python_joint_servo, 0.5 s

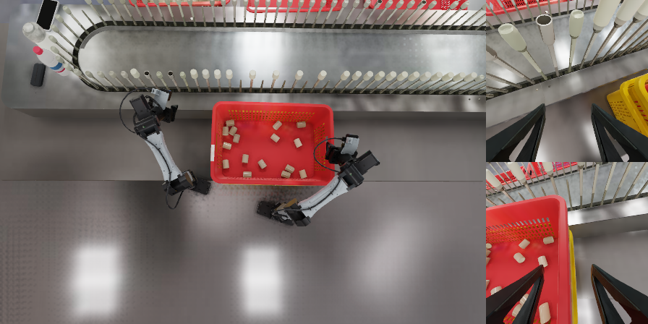R joints -33 93 110 -79 -40 -35, 351 -333 340, 65 34 -68, 30 -94 -19, 68. L joints 45 80 93 -71 30 35, 282 397 316, 68 -3 -73, 0 -100 3, 67. Camera -1 -17 1532, 13 2 -99, 33 -94 2
right.servo_j([-0.573, 1.629, 1.918, -1.370, -0.694, -0.619])
right.gripper.move(0.068)
left.servo_j([0.781, 1.391, 1.622, -1.235, 0.517, 0.614])
left.gripper.move(0.067)

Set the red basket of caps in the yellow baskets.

right.servo_j([-0.828, 1.489, 1.805, -1.353, -1.006, -0.750])
left.gripper.move(0.068)
